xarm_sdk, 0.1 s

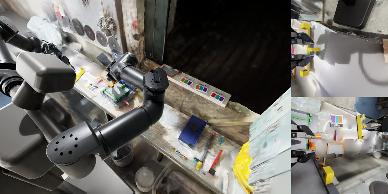R 431 181 134, 19 64 -75, 97 -1 24, 28. L 334 534 38, 22 -50 -84, 92 39 0, 22. Camera 12 -461 824, 48 41 -77, 65 -76 0
right.set_servo_cartesian([430.6, 181.5, 134.1, 162.4, -38.4, 100.4])
right.set_gripper_position(225)
left.set_servo_cartesian([333.6, 533.6, 37.8, 179.8, 32.9, 113.0])
left.set_gripper_position(178)

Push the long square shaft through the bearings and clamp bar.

right.set_servo_cartesian([430.6, 181.5, 133.9, 162.4, -38.4, 100.4])
right.set_gripper_position(233)
left.set_servo_cartesian([334.7, 532.3, 34.6, 179.6, 32.8, 113.0])
left.set_gripper_position(185)
